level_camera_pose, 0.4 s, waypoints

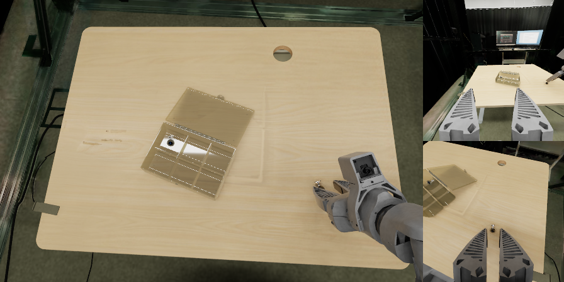R 192 737 169, -12 90 41, 96 0 28, 36. L -236 601 -40, 7 36 93, 100 1 -8, 119. Camera 783, -6 93 36, 100 7 0
R548684292488590541596500528036 L441650240507536593600501492119

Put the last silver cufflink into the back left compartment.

R547689294488591541596500528037
